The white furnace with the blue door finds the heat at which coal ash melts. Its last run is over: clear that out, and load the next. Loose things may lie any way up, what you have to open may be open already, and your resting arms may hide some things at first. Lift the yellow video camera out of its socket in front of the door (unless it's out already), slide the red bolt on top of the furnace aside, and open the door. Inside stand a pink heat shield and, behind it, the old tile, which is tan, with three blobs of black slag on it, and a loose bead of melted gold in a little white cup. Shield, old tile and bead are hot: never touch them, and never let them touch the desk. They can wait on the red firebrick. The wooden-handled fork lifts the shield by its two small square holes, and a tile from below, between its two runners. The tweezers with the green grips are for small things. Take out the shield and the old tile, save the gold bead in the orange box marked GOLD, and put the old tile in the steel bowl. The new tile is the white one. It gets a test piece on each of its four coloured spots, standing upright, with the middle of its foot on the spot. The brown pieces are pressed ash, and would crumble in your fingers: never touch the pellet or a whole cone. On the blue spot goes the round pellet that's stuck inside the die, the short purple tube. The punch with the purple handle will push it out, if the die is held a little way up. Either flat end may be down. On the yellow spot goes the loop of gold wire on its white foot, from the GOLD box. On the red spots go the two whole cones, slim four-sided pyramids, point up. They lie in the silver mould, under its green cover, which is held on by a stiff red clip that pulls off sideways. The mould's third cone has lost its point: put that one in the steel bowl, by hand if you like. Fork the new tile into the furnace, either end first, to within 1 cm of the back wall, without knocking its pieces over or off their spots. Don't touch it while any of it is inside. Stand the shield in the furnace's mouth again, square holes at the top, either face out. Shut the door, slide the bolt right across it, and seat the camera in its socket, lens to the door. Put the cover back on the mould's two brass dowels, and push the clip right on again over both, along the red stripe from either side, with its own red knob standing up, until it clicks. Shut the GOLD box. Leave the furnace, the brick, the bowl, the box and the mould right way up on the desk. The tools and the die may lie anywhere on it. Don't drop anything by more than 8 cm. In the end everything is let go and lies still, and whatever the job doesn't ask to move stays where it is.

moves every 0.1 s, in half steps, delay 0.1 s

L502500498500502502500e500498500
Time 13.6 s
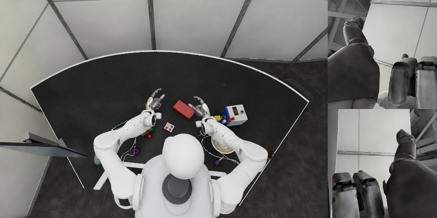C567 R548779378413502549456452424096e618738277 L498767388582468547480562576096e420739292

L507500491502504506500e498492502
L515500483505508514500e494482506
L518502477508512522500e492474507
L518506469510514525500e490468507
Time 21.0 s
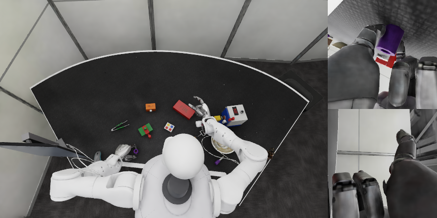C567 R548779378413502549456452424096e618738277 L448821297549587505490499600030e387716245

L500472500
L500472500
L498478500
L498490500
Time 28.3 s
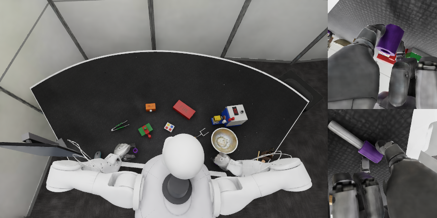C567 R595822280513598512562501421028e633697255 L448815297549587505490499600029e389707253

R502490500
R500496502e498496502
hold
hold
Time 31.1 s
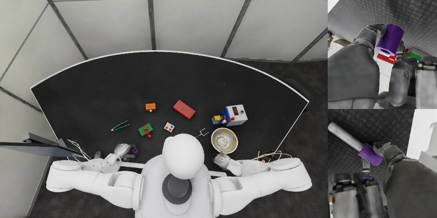C567 R596821280513598512562502422019e633696255 L448815297549587505490499600029e389707253

R502476504
R500488502
hold
hold
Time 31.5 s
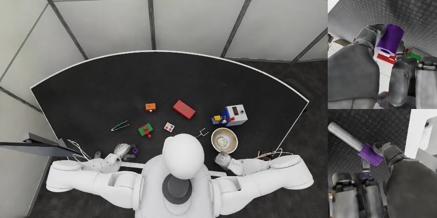C567 R596817281513598512562502421019e631692257 L448815297549587505490499600029e389707254

hold
L500496506e500496504
L500490526500498502490e503490514
L502482550502498506490e508484526
L511474565503498508490e511478537
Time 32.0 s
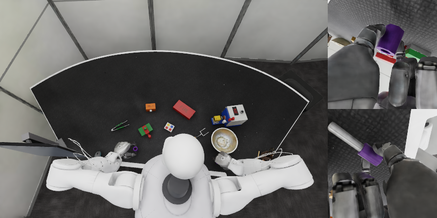C567 R596817281513598512562502421019e631692257 L448813301548587506490498599029e389706256

L526466576502500506490e515476547
L544460579e522476555
L564458576500504502490e526480558
L583458564500506500490e530486560
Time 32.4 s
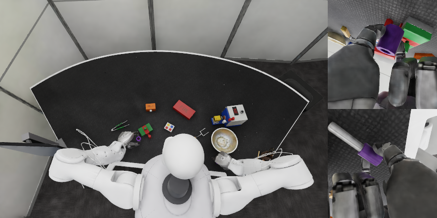C567 R596817281513598512562502421019e631692257 L456805318545589508490496599029e393701266

L596458549498508498490e532490558
L599464535496508496490e532496552
L590470522498508494490e527500544
L571478509498508494490e522502532
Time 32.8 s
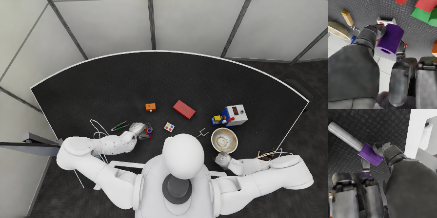C567 R596817281513598512562502421019e631692257 L476796328548588505495497600029e399699277

L544486503496504496490e513500519
L516496499e505500508
hold
hold
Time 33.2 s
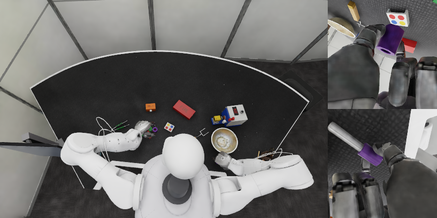C567 R596817281513598512562502421019e631692257 L483794329550587502497499600029e402699282

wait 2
L500506506500502502490e507500510
L508522524500506506490e524504530
L525538544501512508490e546514557
L550550553501516508490e567526573
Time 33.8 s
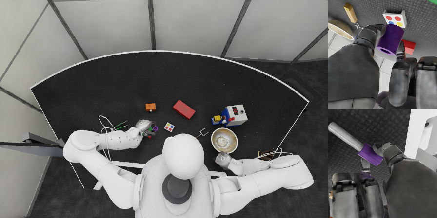C567 R596817281513598512562502421019e631692257 L484797333547588501500499600029e406701286

L578554553500518504490e582538576
L603552543500520498490e587550570
L612542530500518494490e584554554
L601530513497514492490e569548537
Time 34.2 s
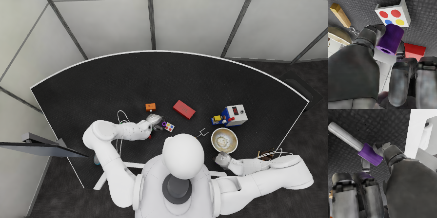C567 R596817281513598512562502421019e631692257 L505808345547588495514498599029e423709301

L568518503498508494490e544532521
L528508500e519512507
L506502500
hold
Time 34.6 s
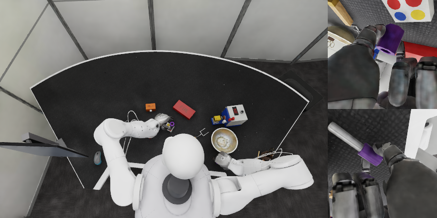C567 R596817281513598512562502421019e631692257 L513811345549587492518499598029e430714305

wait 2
R502498496498496498490e496494506
R503492486486488495490e482476523
R504484474469480492490e465458543
R506476468463476489490e452450552
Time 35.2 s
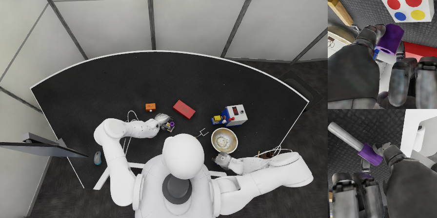C567 R596816278515599505566494425019e628688260 L513811345549587492518499598029e430714305

R505470464461476489490e446450552
R502470468465480492490e449460544
R500478478480488495490e466476527
R499490492492496499490e487490509
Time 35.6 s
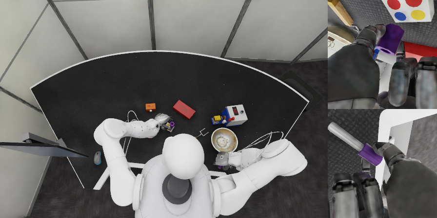C567 R597810272522596483575472441019e619680270 L513811345549587492518499598029e430714305

R500498498
hold
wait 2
R492502503500498502490e502504500
R470506504501498508490e506512504
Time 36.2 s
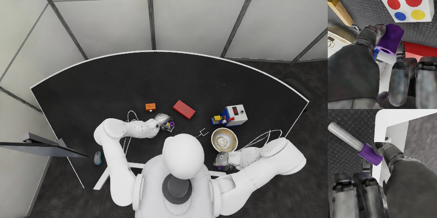C567 R596810271523596481576470442019e618679271 L513811345549587492518499598029e430714305

R442510508501496516490e511524507
R415512512502494526490e517538509
R393510514504494534490e521548507
R381502519505496538490e524556504
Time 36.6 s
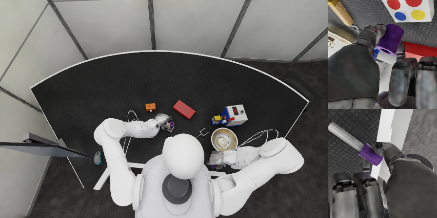C567 R579812274505598484582486445019e621687272 L513811345549587492518499598029e430714305

R371492523505498542490e526560500
R372480527507502544490e526564494
R376466533509504543490e527564486
R389456542511508543490e527564480
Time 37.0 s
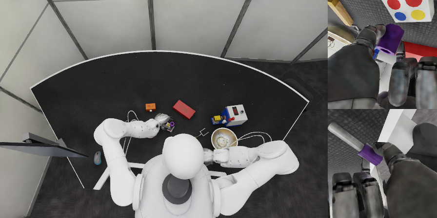C567 R554809279478597488583512445019e626698271 L513811345549587492518499598029e430714305

R405446549511510541490e524560474
R425442551513512537490e522554468
R446440554514514533490e520548467
R464440557514516529490e518540465
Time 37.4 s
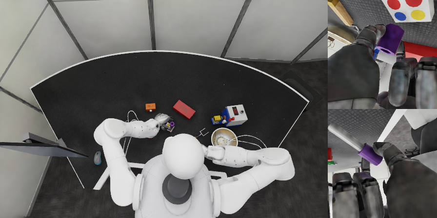C567 R535797290450587500570541442019e631710266 L513811345549587492518499598029e430714305

R480446554512516525490e516532467
R493454547511514519490e512526469
R501464538509510515490e510518473
R504472528507508512490e507512479
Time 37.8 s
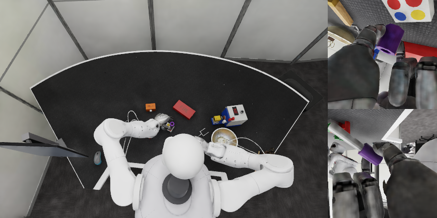C567 R531785302436575515554559440019e634717259 L513811345549587492518499598029e430714305

R503484516504506506490e503506488
R500494504e502502496
hold
hold
